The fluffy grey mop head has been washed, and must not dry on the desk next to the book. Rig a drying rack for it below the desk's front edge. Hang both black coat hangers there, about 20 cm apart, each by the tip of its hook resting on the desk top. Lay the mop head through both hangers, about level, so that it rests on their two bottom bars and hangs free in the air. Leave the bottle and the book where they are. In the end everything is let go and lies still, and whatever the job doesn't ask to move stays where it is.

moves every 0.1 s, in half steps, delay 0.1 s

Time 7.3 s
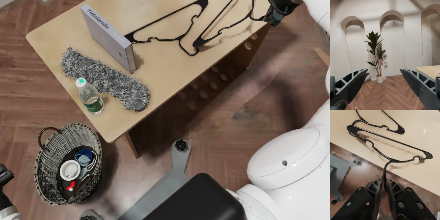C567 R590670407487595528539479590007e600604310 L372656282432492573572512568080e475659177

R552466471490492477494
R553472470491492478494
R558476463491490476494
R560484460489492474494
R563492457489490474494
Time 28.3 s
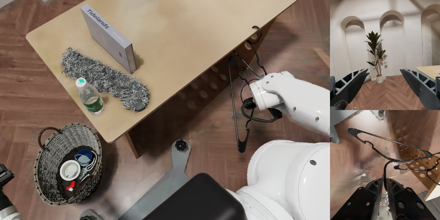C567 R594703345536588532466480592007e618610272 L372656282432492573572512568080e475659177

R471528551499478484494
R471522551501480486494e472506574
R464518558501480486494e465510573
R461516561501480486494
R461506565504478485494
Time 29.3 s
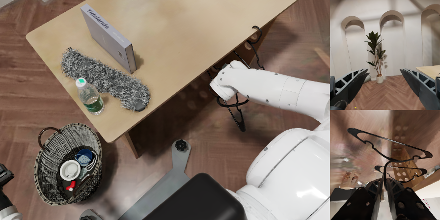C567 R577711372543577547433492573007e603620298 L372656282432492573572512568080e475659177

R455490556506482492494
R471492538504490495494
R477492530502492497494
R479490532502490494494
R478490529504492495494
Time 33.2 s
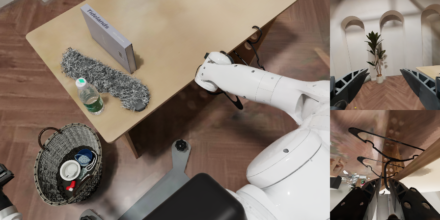C567 R565708389540570560419497558016e593628303 L372656282432492573572512568080e475659177

hold
hold
hold
hold
hold
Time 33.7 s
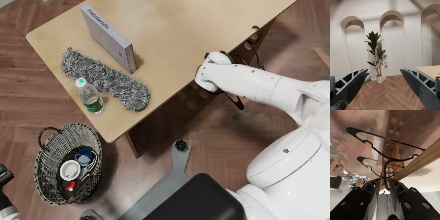C567 R565708389540570560419497558016e593628303 L372656282432492573572512568080e475659177

hold
hold
hold
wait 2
R493490492
R488478483
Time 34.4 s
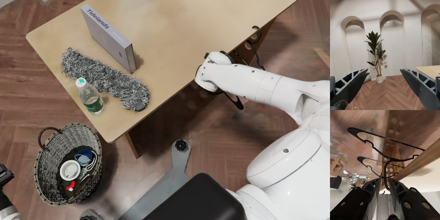C567 R565707388540570559419497559016e595626303 L372656282432492573572512568080e475659177

R486458469498500506500
R487444458497500510500
R490424457497504520540
R491414453493510530540
R481406466494514528540
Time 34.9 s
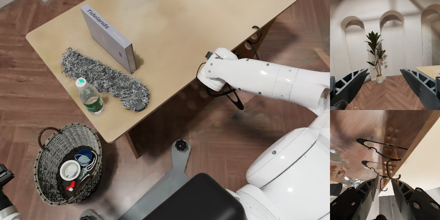C567 R561693376531579553424487564050e601611304 L372656282432492573572512568080e475659177

R470410473495518526529
R462424474495520526517
R464428481498518523506
R465442476496520525500
R466448479498520526500
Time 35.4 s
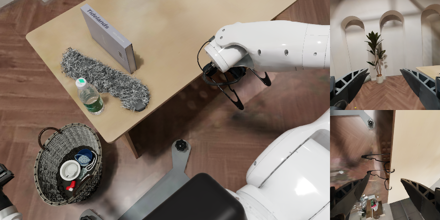C567 R552676368519588543443474578078e603582307 L372656282432492573572512568080e475659177

R461460478497518530500
R462468477497518530500
R465476476497518530500
R465484473497518533500
R466492475497518533500
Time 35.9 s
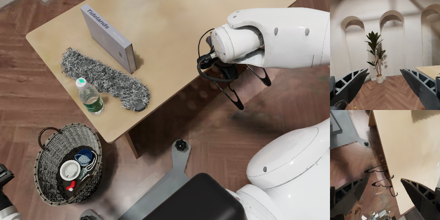C567 R542670360499593537467465587078e605575302 L372656282432492573572512568080e475659177

R464496475499516532500
R458502476499516532500
R454508475496516532500
R445514476496516532500
R438516479496516532500
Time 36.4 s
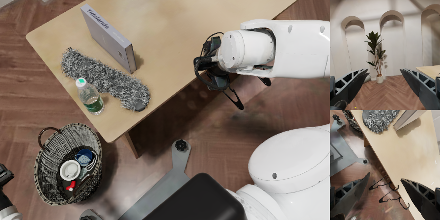C567 R530671354478590537492461592078e608576298 L372656282432492573572512568080e475659177

R431518478494516531500
R429518481496518529500
R446514485497512520500
R446512485497510518500
R434510491496514519500
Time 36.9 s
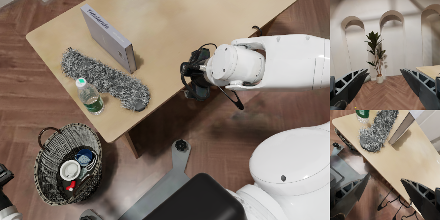C567 R516675351464585539514464592078e607585302 L372656282432492573572512568080e475659177

R431512485496512519500
R432510487497514518500
R428510483497516518500
R429510481497514518500
R452508484497508510500
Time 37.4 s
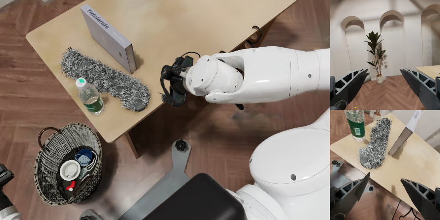C567 R498677347456580542532470590078e602596308 L372656282432492573572512568080e475659177

R464506485497508508500
R465504486498508509500
R465502483500506510500
R472500484500506507500
R476502485499504504500e488532503
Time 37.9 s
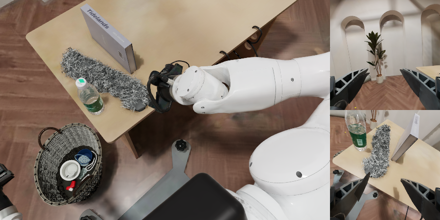C567 R491678344454577544540474588078e598605311 L372656282432492573572512568080e475659177

R478500489499504504500e489528502
R482500491499504504500
R483500492499502504500
R483500492499502504500
R486502492499504504500
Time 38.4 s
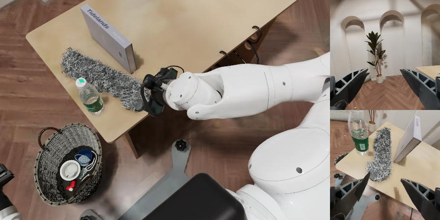C567 R487678342453576546544475586078e595610312 L372656282432492573572512568080e475659177

R489502494
R495502496
hold
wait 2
R476512515493502502500
R453522532485502506500
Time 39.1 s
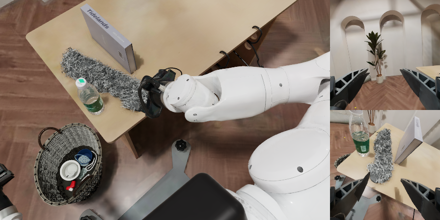C567 R484679342453576544545478586078e592613313 L372656282432492573572512568080e475659177

R443520542484502508500
R445516546487504508500
R443518545484504508500
R445518543484504508500
R446524545487504508500
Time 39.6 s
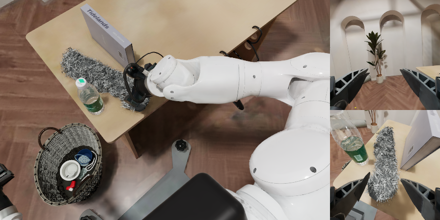C567 R470686352449579533548495588078e582621316 L372656282432492573572512568080e475659177

R446530542487504508500
R460528533489502504500
R478528519494502501500
R490534510
R494524501
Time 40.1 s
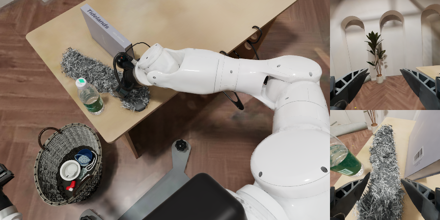C567 R462693358447580528550503587078e573626318 L372656282432492573572512568080e475659177

R500524500
R499526502e495498504
R501526498e495496504
R500516500
R499512502
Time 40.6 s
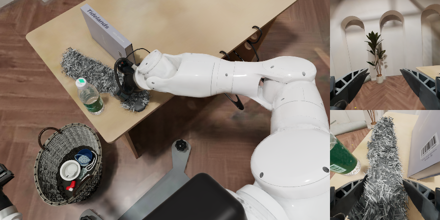C567 R462698358447580528550503587078e572626318 L372656282432492573572512568080e475659177

R499514502
R500516500
R500516500
R501514498
R501514498
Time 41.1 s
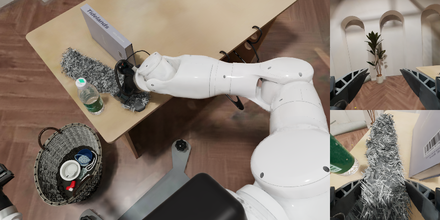C567 R462701358447580528550503587079e571627318 L372656282432492573572512568080e475659177

R501510498
R501506498
hold
hold
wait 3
R500500500499500502460
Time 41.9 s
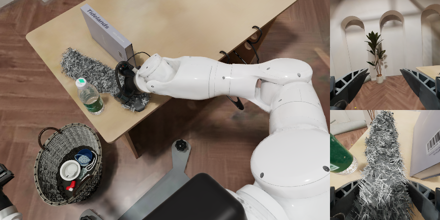C567 R462703358447580528550503587079e571628318 L372656282432492573572512568080e475659177

R500500500499500502460
R502500501500500500460
R502500501500500500460
R502500501500500500460
R502500501500500500460
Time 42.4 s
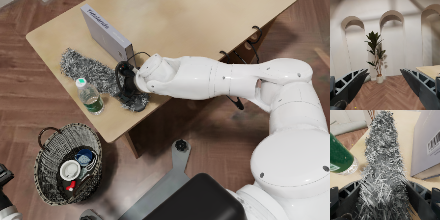C567 R462703358446580527549503587070e571627318 L372656282432492573572512568080e475659177

R500484500
R500468500
R496448502
R494434505
R492452504
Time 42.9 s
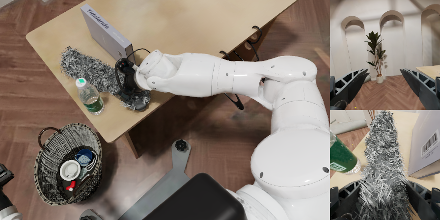C567 R463696357447581527550504587070e572626318 L372656282432492573572512568080e475659177

R492478504
R496494502
R496494502
R496494502
R496494502
R496494502
R497496500
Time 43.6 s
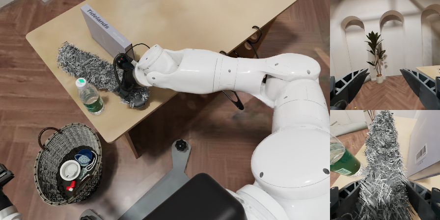C567 R462693358447580527549503587070e574625318 L372656282432492573572512568080e475659177

hold
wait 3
R523498482496508505490
R548498466493516510490
R567506455493518510490
R547506468496510505490
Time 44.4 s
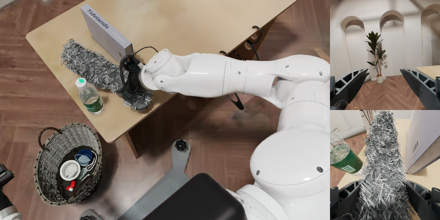C567 R469692353444577530557510582070e581623316 L372656282432492573572512568080e475659177

R540508460495508506490
R542504451494514511490
R554512438494516511490
R537510455495508506490
R536514452495508506490
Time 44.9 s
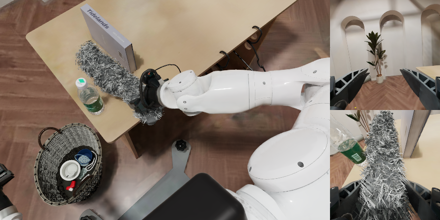C567 R478692343441573533564517575070e592618311 L372656282432492573572512568080e475659177

R537510445498512513490
R544520425494510511490
R533518447495506506490
R530516447498506506490
R533514443500510510490
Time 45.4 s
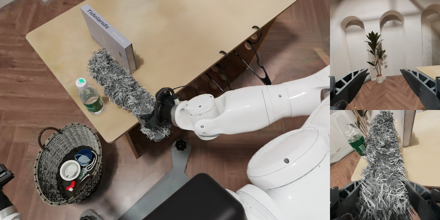C567 R485693332436567538568525569070e598614308 L372656282432492573572512568080e475659177

R541524423496510509490
R529520444496508505490e514506481
R531520446498508503490e514510478
R533516443501510508490
R541524429498510509490
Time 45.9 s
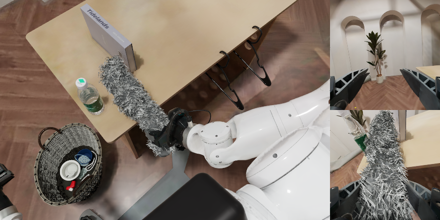C567 R493695318434560546572531563070e602615303 L372656282432492573572512568080e475659177

R531522446498508503490
R534522448497508500490
R540518447500512503490
R552528434499514502490
R536524452499508502490
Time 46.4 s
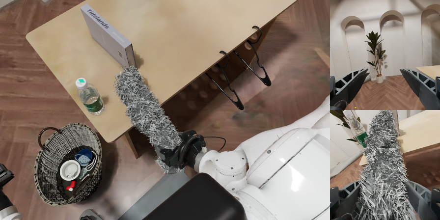C567 R502699306437556554576533555070e604619298 L372656282432492573572512568080e475659177

R543526460500508497490
R555524464504514495490
R566532452500516493490
R545524464498510496490
R548524473499512494490
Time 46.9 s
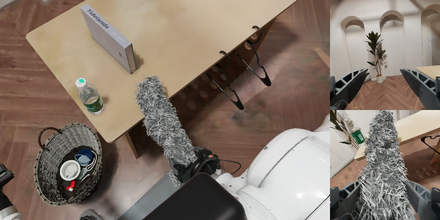C567 R512703299443556561582531548070e606623292 L372656282432492573572512568080e475659177

R562526481502518491490
R571534476498518489490
R547522481499512492490e514502468
R549524492500514490490e514502468
R562528504498520489490
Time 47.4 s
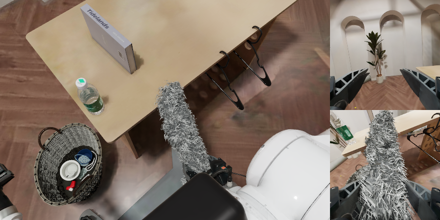C567 R527709296458558569590524535070e607625285 L372656282432492573572512568080e475659177

R571534506498520486490
R564536515498522486490
R559540525495524486490e508506473
R547532528497522488490e509504472
R541536536496524489490
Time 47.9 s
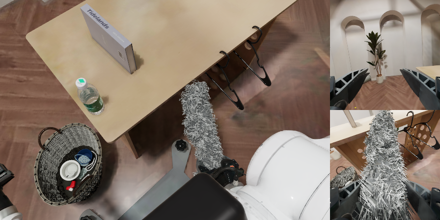C567 R541717300477564574597515517070e608626281 L372656282432492573572512568080e475659177

R530544543493526492490
R518536549496522495490
R500536550497520498490e488528479
R487542553494522501490e483536472
R484542558495526504490
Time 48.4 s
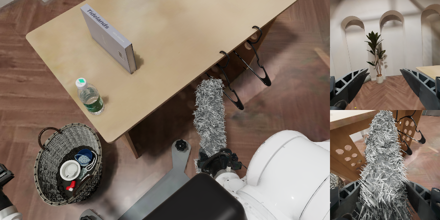C567 R546729311498570572599510493070e605632278 L372656282432492573572512568080e475659177

R488524539499514502490
R475520536501512506490
R465532536497516508490
R451534551499518512490
R467522537501512508490
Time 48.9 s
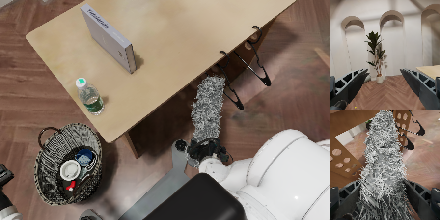C567 R539737322504572570596516478069e598642275 L372656282432492573572512568080e475659177

R466520532501512508490e468532483
R455526533499514512490e458538479
R444528541501518516490
R463518529503512510490
R461516528503514510490
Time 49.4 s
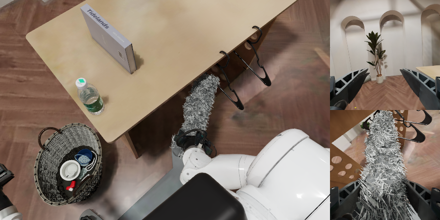C567 R528742330506572569591525467069e587651272 L372656282432492573572512568080e475659177

R450520533504518515490
R440518540504518518490
R444518541505522516490
R446514542508524516490e423532479
R456510532506518515490e435524476
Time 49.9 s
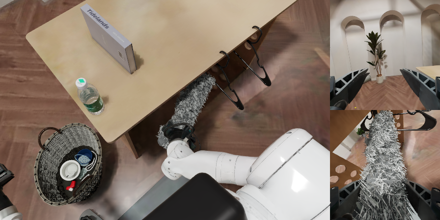C567 R515747339508569572579539453069e573657271 L372656282432492573572512568080e475659177

R470508527506520512490
R478506529507522510490
R475502526504518511490
R486502519502512507490
R491498518504512505490e464506478
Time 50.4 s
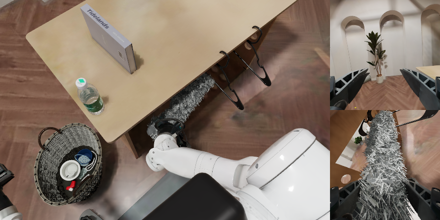C567 R509748346513567573567549444069e560661268 L372656282432492573572512568080e475659177

R494498515505512504490e462506474
R498502509502512504490
R500502510502510504490
R496498515504510505490
R495498514502510504490e464502485
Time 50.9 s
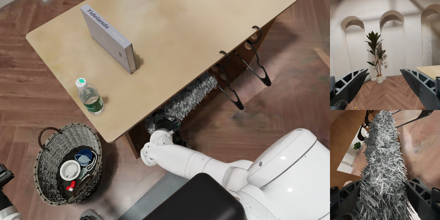C567 R508747349517565574560553440069e554662265 L372656282432492573572512568080e475659177

R496500509502508501490e467502480
hold
hold
hold
hold
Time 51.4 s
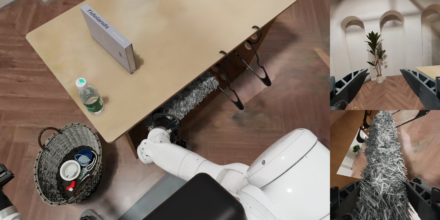C567 R508747351519565574557554438069e549662264 L372656282432492573572512568080e475659177

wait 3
R523498520
R545496539
R545496534
R544500531
R548502536e514500501
R553498540e513500500
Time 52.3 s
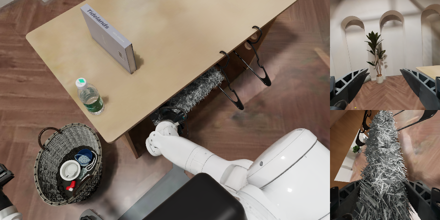C567 R515747359519565574557554438069e554662266 L372656282432492573572512568080e475659177

R552500534
R554502541500500497490
R551500539
R549500537
R550498543
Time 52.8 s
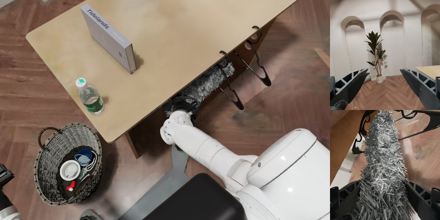C567 R528747369519565574558553438069e558661269 L372656282432492573572512568080e475659177

R547496538
R545496537
R547498541501500498490
R561496549
R559496547
